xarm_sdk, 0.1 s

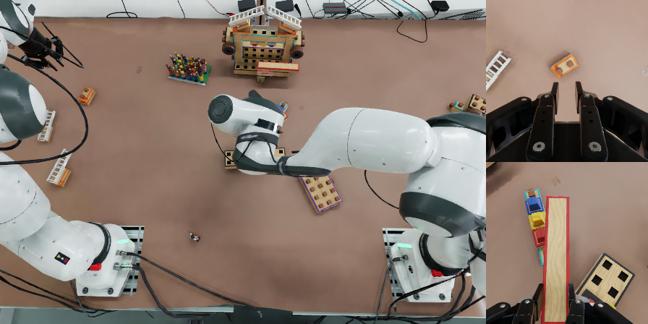R 372 15 114, 25 -30 -92, -76 -65 1, 31. L 583 708 210, 8 1 -100, 64 -77 5, 23. Camera -49 58 1044, 33 1 -95, 1 -100 -1
right.set_servo_cartesian([371.9, 14.9, 113.9, 179.5, -23.0, -49.3])
right.set_gripper_position(300)
left.set_servo_cartesian([583.0, 707.9, 210.2, 177.4, -3.6, 40.1])
left.set_gripper_position(217)

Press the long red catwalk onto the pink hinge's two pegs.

right.set_servo_cartesian([361.9, 7.9, 98.8, 175.6, -21.6, -48.9])
right.set_gripper_position(0)
left.set_gripper_position(218)
